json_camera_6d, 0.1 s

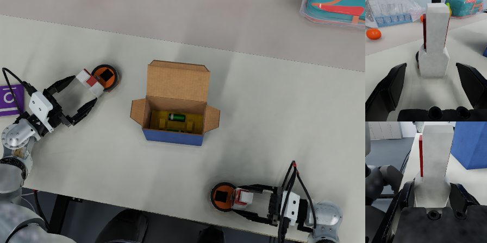R 120 160 845, -96 -16 21, 21 -94 26, 42. L -221 -69 904, 71 -64 29, 69 70 -16, 66. Camera 899, 0 -25 -97
{"right": {"position": [0.120, 0.160, 0.845], "rotation": [-0.161, -0.294, -0.942, 0.212, -0.942, 0.258], "gripper": 0.042}, "left": {"position": [-0.221, -0.069, 0.904], "rotation": [0.097, -0.314, -0.945, 0.693, 0.703, -0.162], "gripper": 0.066}}

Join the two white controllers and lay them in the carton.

{"right": {"position": [0.120, 0.164, 0.848], "rotation": [-0.163, -0.322, -0.933, 0.205, -0.936, 0.287], "gripper": 0.028}, "left": {"position": [-0.213, -0.076, 0.904], "rotation": [0.098, -0.305, -0.947, 0.688, 0.709, -0.157], "gripper": 0.065}}
